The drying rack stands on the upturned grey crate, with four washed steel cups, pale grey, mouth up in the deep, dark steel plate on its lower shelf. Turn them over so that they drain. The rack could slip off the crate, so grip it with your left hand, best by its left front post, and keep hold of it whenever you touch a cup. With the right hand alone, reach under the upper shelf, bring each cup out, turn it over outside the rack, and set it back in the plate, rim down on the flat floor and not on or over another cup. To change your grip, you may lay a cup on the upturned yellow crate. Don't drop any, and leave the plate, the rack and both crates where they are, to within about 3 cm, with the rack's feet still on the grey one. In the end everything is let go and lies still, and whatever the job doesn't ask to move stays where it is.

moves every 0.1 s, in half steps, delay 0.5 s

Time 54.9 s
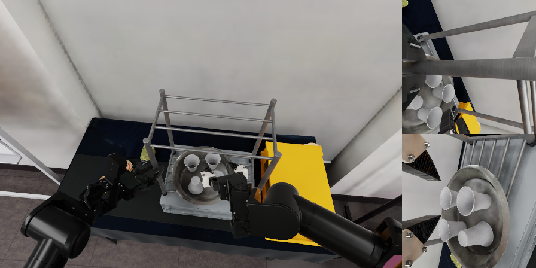C555 R514698350487570570402501481066e597627251 L464678340556548568577500437018e399651217

R496526513
R496526515
R496526515
R496524515
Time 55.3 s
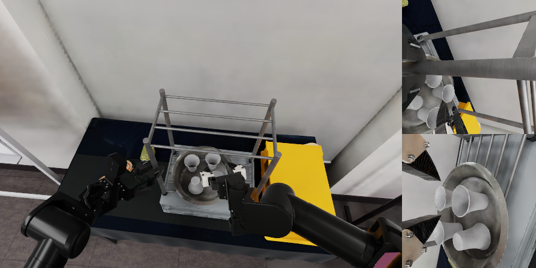C555 R513703353487570570402500481066e594629251 L464678340556548568577500437018e399651217

R496524515
R496524515
R496524517
R494524517
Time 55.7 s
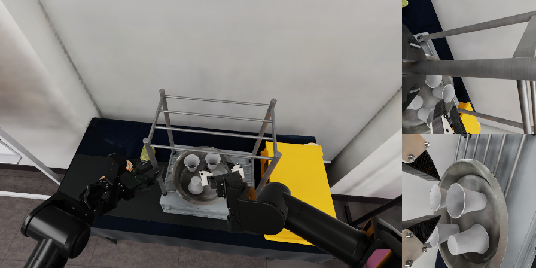C555 R513708355487570570402500481066e592630252 L464678340556548568577500437018e399651217

R494524517
R497522519
R497522519
R497518519
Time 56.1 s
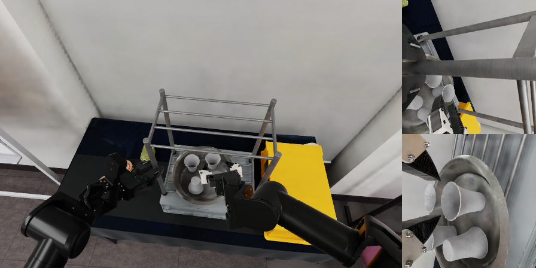C555 R512712359487571570402500481066e589631254 L464678340556548568577500437018e399651217

R494518517
R496512513
R499506508
R499502504500500500460
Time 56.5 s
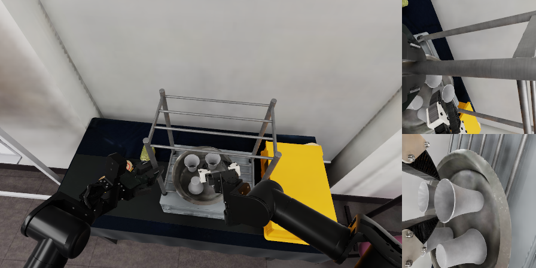C555 R512717362487571569402500481066e586633255 L464678340556548568577500437018e399651217

R499500504500500500460
R498498500500500500460
R498498500500500500460
R497488505502500500460
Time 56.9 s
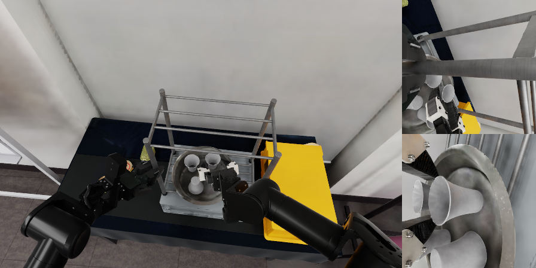C555 R511720365487571569402500481066e583633256 L464678340556548568577500437018e399651217

R495476511504500501460
R493450505510498503490
R498430498514498502490
R500418472517496504490
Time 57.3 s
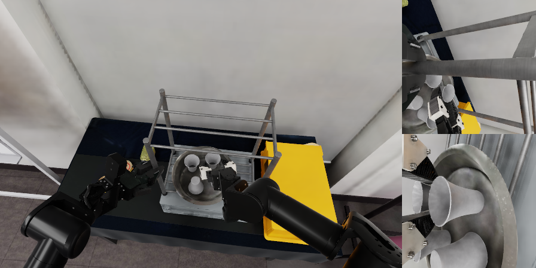C555 R511720365487571569402500481051e583633257 L464678340556548568577500437018e399651217

R501412449517494506490
R505416431517494504490e573482456
R506418426517494504490
R503426419517494504490
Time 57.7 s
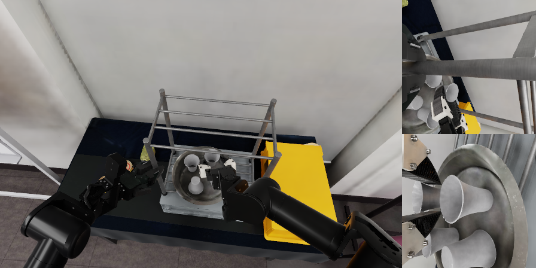C555 R510714366486568572402501480051e585632256 L464678340556548568577500437018e399651217

R507428416517494504490
R504436411513494506490
R508436410513494506490
R508436408513494504490
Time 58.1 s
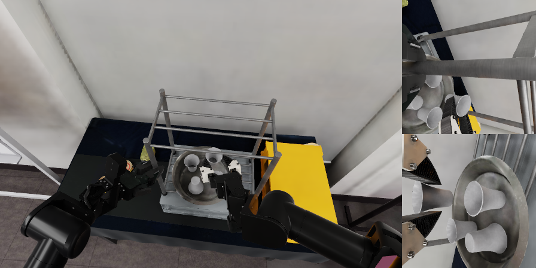C555 R510694355481557580403501476051e598629247 L464678340556548568577500437018e399651217

R510438408513494504490
R508438408513494504490
R509444406511494505490
R507444406511494507490
